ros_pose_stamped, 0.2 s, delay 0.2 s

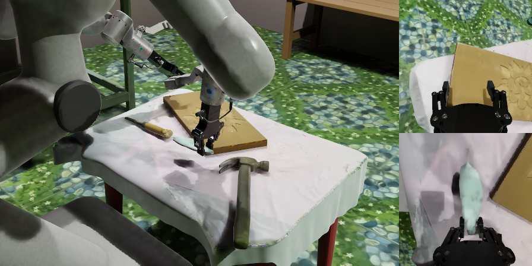R 318 -111 58, 0 14 -99, 100 6 1, 23. L 533 211 80, 64 -36 -68, -23 -93 27, 69. Camera -418 -835 657, 62 62 -48, 71 -70 1
right_pose: {position: {x: 0.3180, y: -0.1109, z: 0.0580}, orientation: {x: -0.684, y: -0.726, z: -0.050, w: 0.048}}
right_gripper: {position: 0.0231}
left_pose: {position: {x: 0.5330, y: 0.2112, z: 0.0801}, orientation: {x: 0.915, y: -0.060, z: 0.359, w: 0.173}}
left_gripper: {position: 0.0694}

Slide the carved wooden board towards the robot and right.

right_pose: {position: {x: 0.3180, y: -0.1109, z: 0.0579}, orientation: {x: -0.684, y: -0.726, z: -0.050, w: 0.048}}
right_gripper: {position: 0.0165}
left_pose: {position: {x: 0.5501, y: 0.2077, z: 0.0709}, orientation: {x: 0.916, y: -0.060, z: 0.351, w: 0.187}}
